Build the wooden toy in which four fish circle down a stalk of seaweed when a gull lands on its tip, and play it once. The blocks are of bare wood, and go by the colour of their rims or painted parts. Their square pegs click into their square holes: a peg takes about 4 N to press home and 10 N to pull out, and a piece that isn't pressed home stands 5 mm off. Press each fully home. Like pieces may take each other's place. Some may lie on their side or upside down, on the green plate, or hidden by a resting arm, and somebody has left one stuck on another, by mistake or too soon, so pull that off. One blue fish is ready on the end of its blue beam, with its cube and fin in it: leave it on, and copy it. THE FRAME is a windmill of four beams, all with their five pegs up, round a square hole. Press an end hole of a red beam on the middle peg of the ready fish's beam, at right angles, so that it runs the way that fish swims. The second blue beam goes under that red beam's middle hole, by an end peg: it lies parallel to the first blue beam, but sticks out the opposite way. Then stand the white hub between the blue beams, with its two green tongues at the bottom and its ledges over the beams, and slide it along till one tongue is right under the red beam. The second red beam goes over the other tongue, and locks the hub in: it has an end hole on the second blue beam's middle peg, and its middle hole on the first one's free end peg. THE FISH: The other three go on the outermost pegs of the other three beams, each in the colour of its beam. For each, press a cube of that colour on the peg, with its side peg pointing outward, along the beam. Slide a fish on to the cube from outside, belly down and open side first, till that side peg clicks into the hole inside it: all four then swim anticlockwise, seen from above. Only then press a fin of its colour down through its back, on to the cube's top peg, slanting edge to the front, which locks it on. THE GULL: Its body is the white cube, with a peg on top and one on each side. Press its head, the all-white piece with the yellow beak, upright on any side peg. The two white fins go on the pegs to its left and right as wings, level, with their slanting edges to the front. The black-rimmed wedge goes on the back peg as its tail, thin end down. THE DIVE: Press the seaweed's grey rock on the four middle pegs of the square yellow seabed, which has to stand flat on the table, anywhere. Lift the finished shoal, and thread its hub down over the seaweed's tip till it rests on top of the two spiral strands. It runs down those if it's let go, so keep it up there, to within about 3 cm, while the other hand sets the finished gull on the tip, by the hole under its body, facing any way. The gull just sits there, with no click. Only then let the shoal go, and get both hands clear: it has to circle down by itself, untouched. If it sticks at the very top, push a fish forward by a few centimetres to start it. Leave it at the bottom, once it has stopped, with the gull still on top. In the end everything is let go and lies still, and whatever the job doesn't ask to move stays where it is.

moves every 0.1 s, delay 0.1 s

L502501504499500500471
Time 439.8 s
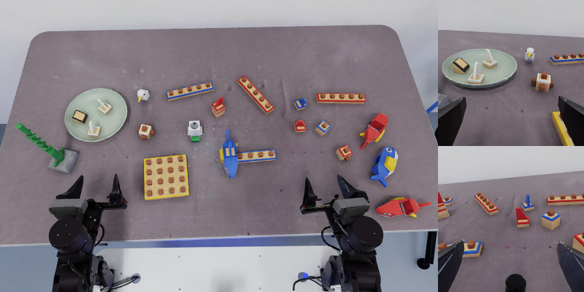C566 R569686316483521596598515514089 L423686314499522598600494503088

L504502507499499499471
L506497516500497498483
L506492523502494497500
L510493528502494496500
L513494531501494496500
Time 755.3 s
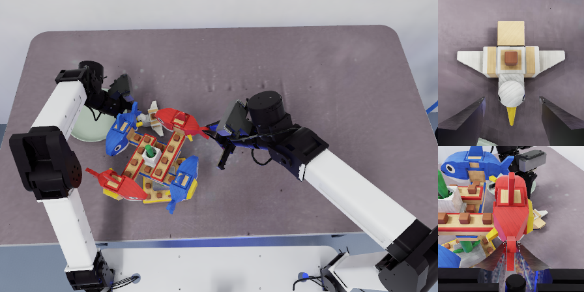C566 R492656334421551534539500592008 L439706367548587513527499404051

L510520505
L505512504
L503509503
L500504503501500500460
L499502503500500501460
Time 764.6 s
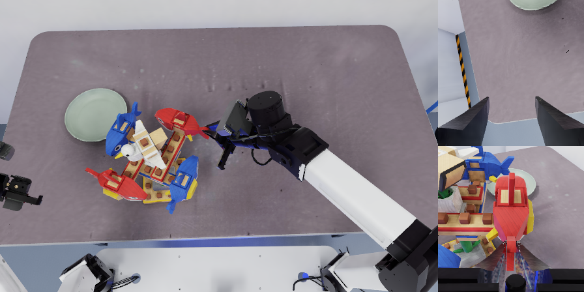C566 R492656334421551534539500592008 L394645297472586542590539481044

L498498500
hold
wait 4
R500500500500500500540
R501501499500500500540
R503495497499499499540
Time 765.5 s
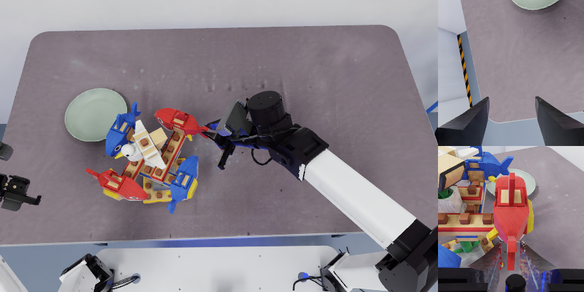C566 R492656334421551534539499592026 L394644297471586542590539481044

R506489495498499499525
R517477493498498499511
R528470491498498499500
R545471494
R557478497499498500500
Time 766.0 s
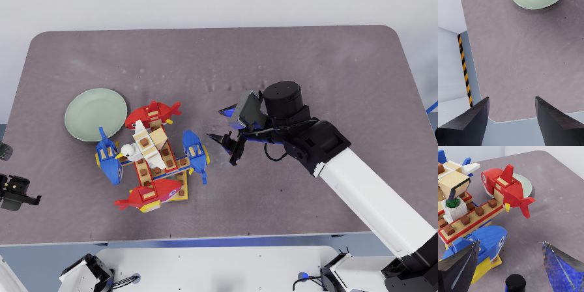C566 R499646333421550534539499592060 L393644297471586542590540481044

R550488500
R535492500499498500500
R516498498
R505500496
R499501496
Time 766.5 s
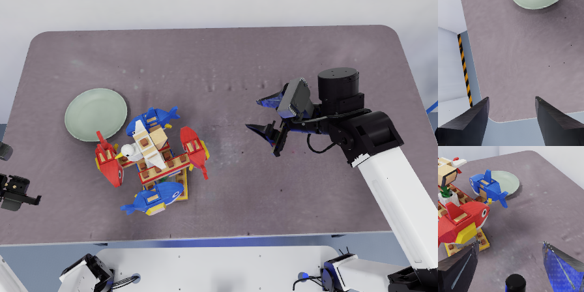C566 R518640335421550535540499592060 L393644297471586542590540481044

R499501496
R499501496
R499501497
R500501499
hold
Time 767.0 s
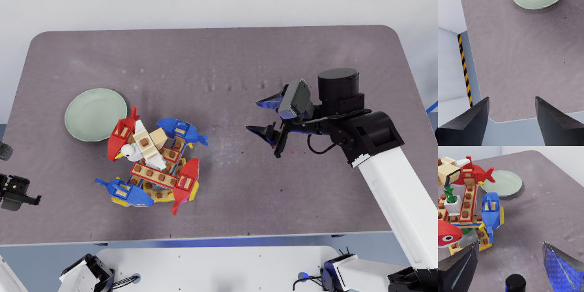C566 R518640334420550534539500592060 L393644297471586542590540481044

hold
hold
hold
hold
hold
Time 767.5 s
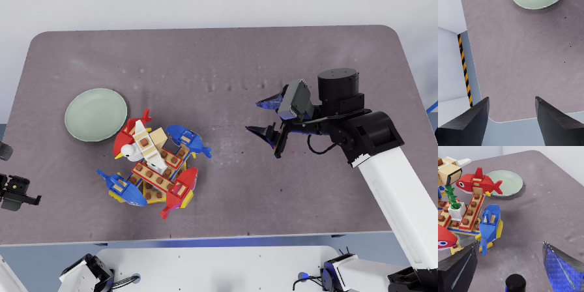C566 R517640334420550533539500592060 L393644297471586542590540481044

hold
hold
hold
hold
hold
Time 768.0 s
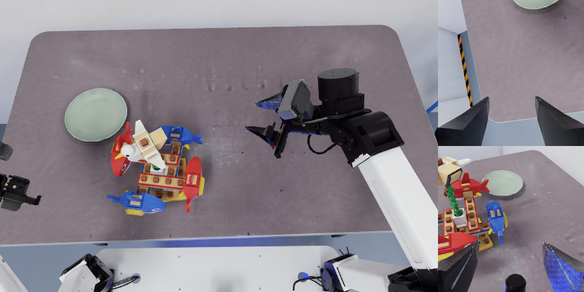C566 R517640334420550533538500592060 L393644297471586542590540481044

hold
hold
hold
hold
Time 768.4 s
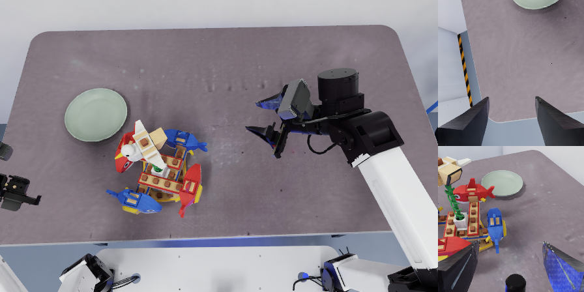C566 R517640334420550533538500592060 L393644297471586542590540481044

hold
hold
hold
hold
hold
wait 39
done
